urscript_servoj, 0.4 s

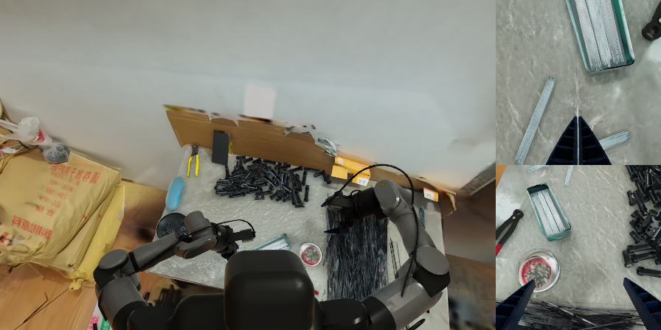R joints -46 -73 46 -65 59 -75 -6, 394 -311 172, 2 59 -81, 100 -4 0, 98. L joints -45 42 -59 -102 -120 -60 -70, 326 27 63, 8 -42 -90, -99 -17 0, 1. Camera -12 15 1313, 49 -3 -87, -4 -100 2
servoj([-0.8004, -1.2762, 0.8023, -1.1427, 1.0356, -1.3108, -0.1004]) # right
rq_move(8) # right
servoj([-0.7840, 0.7300, -1.0286, -1.7742, -2.0905, -1.0433, -1.2217]) # left
rq_move(253) # left

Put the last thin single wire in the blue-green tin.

rq_move(9) # right
servoj([-0.7908, 0.5719, -1.0278, -1.7482, -2.2427, -1.1048, -1.4014]) # left
rq_move(255) # left
